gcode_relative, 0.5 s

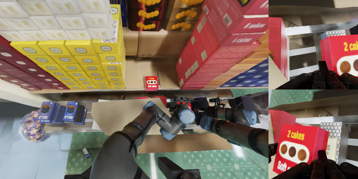R 445 -457 505, 32 51 -80, 13 -86 -50, 0. L 450 -347 501, 30 -27 -91, -15 -96 24, 0. Camera 293 1 1294, 38 -3 -93, -3 -100 2

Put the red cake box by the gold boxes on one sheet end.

T1 G91 G1 X-3.3 Y44.4 Z48.8 A0.0 B0.0 C0.0 S0.4
T2 G91 G1 X-2.4 Y44.8 Z48.6
